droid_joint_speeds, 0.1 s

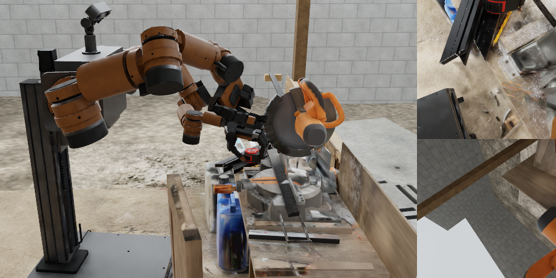R joints 20 57 146 71 -41 28 -114, 560 -185 394, 81 -50 -31, -46 -87 20, 66, tips -93 -72 151, -114 -138 154, -91 -158 152, -37 -90 43, -19 -109 35. L joints -122 -85 -38 78 -127 58 -73, 542 112 131, 0 0 -100, 94 35 0, 57, tips -94 73 150, -107 129 150, -83 148 149, -37 90 43, -19 109 34. Camera 553 -1776 902, -9 93 -34, 99 10 0

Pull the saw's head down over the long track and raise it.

[0.01, -0.06, 0.02, 0.06, 0.05, -0.16, 0.12, 0.57, 0.000, 0.000, 0.000, 0.000, 0.000, 0.000, 0.000, 0.000, 0.000, 0.000, 0.000, 0.000, 0.000, 0.000, 0.000, 0.05, 0.14, 0.00, 0.30, -0.13, 0.09, 0.15, 0.63, 0.000, 0.000, 0.000, 0.000, 0.000, 0.000, 0.000, 0.000, 0.000, 0.000, 0.000, 0.000, 0.000, 0.000, 0.000]
